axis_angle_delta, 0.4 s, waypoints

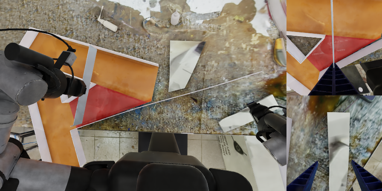R 228 -390 69, 19 -24 -95, -86 -51 -4, 80. L 324 303 200, -1 -5 -100, -20 -98 5, 2. Camera 302 -1 782, 0 11 -99, 1 -99 -11

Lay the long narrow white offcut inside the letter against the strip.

right position: -0.4 -0.5 -1.4; rotation: -0.67 0.54 -0.51 2.0; gripper: 8.0
left position: -0.2 1.6 0.1; rotation: 1.00 -0.05 -0.02 1.7; gripper: 0.0
